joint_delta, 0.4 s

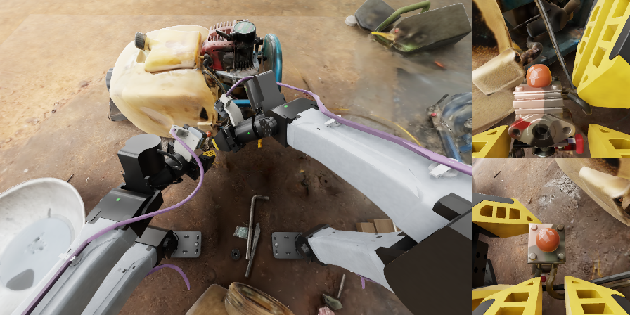R joints 26 89 61 -29 -44 -3, 277 56 161, 4 80 -61, 70 -46 -55, 12. L joints -12 46 22 -7 19 14, 265 101 144, 73 -48 -49, -57 -82 -4, 52. Camera 57 2 557, 39 0 -92, 1 -100 0

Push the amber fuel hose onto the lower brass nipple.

R406415460425462408499 L500500500500497500489
